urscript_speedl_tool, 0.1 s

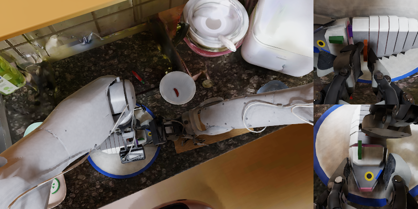R -41 782 159, -90 41 -17, -21 -7 97, 59. L -96 760 165, 4 99 -13, -98 2 -20, 6. Camera 812, 0 94 33, 100 0 0

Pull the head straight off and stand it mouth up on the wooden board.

speedl(in_tool([0.002, -0.013, 0.008, 0.03, 0.02, 0.01]), a=5) # right
rq_move(217) # right
speedl(in_tool([-0.002, 0.009, 0.001, 0.00, 0.00, 0.00]), a=5) # left
rq_move(255) # left
